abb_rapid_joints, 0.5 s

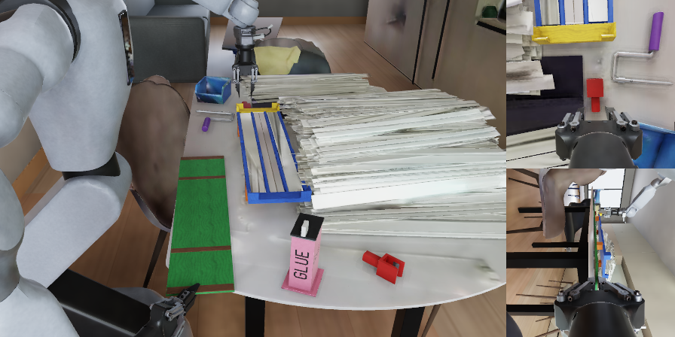R joints -46 13 -62 77 -58 10 80, 243 -298 4, 51 86 0, -1 0 100, 6. L joints 101 19 -35 -73 -19 -13 57, 384 620 53, 0 0 -100, -100 0 0, 40. Camera 300 -928 604, 7 87 -48, 100 -7 1
T_ROB_R: MoveAbsJ [-46.1,13.3,-62.2,77.3,-58.0,10.4,80.0], vmax, fine, tool0;
T_ROB_R: g_MoveTo 6.0;
T_ROB_L: MoveAbsJ [101.2,19.1,-34.5,-73.5,-19.3,-13.4,57.2], vmax, fine, tool0;
T_ROB_L: g_MoveTo 40.2;

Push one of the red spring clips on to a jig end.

T_ROB_R: MoveAbsJ [-45.3,8.7,-61.6,82.8,-57.9,11.5,79.5], vmax, fine, tool0;
T_ROB_R: g_MoveTo 0.0;
T_ROB_L: MoveAbsJ [108.1,20.1,-36.8,-72.2,-20.5,-13.3,53.1], vmax, fine, tool0;
T_ROB_L: g_MoveTo 40.1;
